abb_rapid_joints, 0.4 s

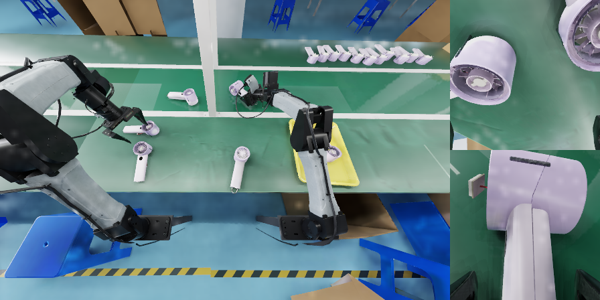R joints 10 158 134 -12 -23 -30, 673 -118 28, 65 52 -55, 71 -68 19, 65. L joints 17 121 107 -88 14 -46, 352 377 105, -13 -29 -95, 90 -43 1, 97. Camera 52 12 550, 44 -1 -90, 0 -100 2
T_ROB_R: MoveAbsJ [10.5,158.3,133.7,-11.9,-23.2,-29.5], vmax, fine, tool0;
T_ROB_R: g_MoveTo 65.3;
T_ROB_L: MoveAbsJ [17.2,121.0,106.5,-88.0,13.6,-45.7], vmax, fine, tool0;
T_ROB_L: g_MoveTo 97.1;

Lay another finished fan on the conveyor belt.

T_ROB_R: MoveAbsJ [9.8,151.5,125.2,-10.2,-25.0,-30.1], vmax, fine, tool0;
T_ROB_R: g_MoveTo 65.5;
T_ROB_L: g_MoveTo 98.1;
